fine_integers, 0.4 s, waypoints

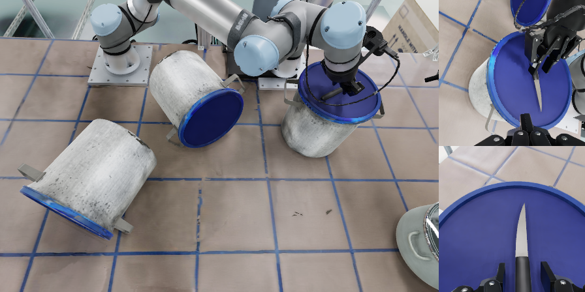R 363 414 279, -29 49 -82, 87 50 0, 40. L 450 554 401, -31 -51 -80, -83 -26 49, 1. Camera 867 4 795, -49 6 -87, 2 100 6
36308,41380,27914,-12936,-22372,-3998,4001,45034,55446,40093,20911,-13793,224,81

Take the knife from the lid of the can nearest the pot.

36184,41813,26802,-12989,-22346,-4020,2660,45050,55471,40096,20913,-13802,208,12
